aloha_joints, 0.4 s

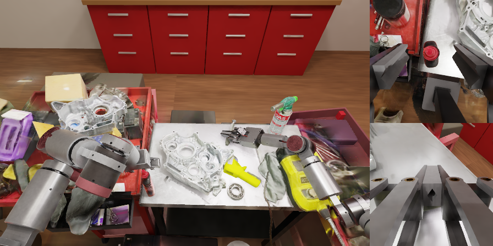R joints 148 -73 -106 -40 65 50 -61, 662 -111 22, 56 62 -55, 81 -55 19, 0. L joints -4 81 -26 -109 -81 123 -121, 368 219 183, 37 7 -93, 19 -98 1, 58. Camera -7 45 857, 66 4 -75, 4 -100 -1
[-0.075, 1.420, -0.461, -1.896, -1.411, 2.141, -2.106, 0.70, 2.578, -1.283, -1.854, -0.698, 1.129, 0.876, -1.056, 0.00]

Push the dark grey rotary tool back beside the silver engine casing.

[-0.075, 1.420, -0.461, -1.896, -1.411, 2.141, -2.106, 0.72, 2.549, -1.250, -1.846, -0.760, 1.123, 0.901, -1.026, 0.00]
